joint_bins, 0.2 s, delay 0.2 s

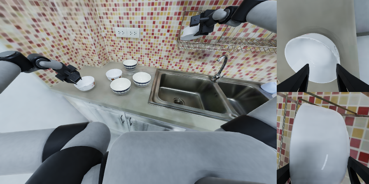R joints 37 147 68 -72 43 0 -39, 723 -320 364, 87 9 -49, 49 4 87, 64. L joints 35 102 59 -90 10 -44 -76, 483 473 119, 31 -8 -95, -80 51 -30, 40. Torso joints 516. Base. Camera 65 61 438, 70 1 -71, 1 -100 0

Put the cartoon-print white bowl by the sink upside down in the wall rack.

128 128 128 128 128 128 128 65 128 142 117 143 138 122 128 114 128 128 128 128
